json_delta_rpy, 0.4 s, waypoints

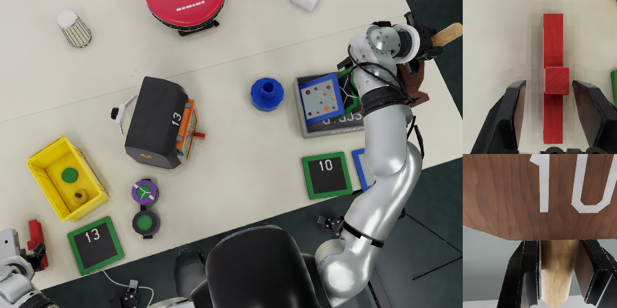R 326 -436 301, 0 -90 -43, 100 -3 7, 22. L 209 441 37, 49 -1 -87, 0 -100 1, 40. Camera 81 20 955, 23 -7 -97, -28 -96 0

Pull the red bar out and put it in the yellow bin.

{"right": {"position": {"x": 8.3, "y": 11.8, "z": 16.1}, "rotation": {"roll": -6.2, "pitch": 2.4, "yaw": -0.2}, "grip": 0.00}, "left": {"rotation": {"roll": 0.0, "pitch": 0.1, "yaw": 0.2}}}
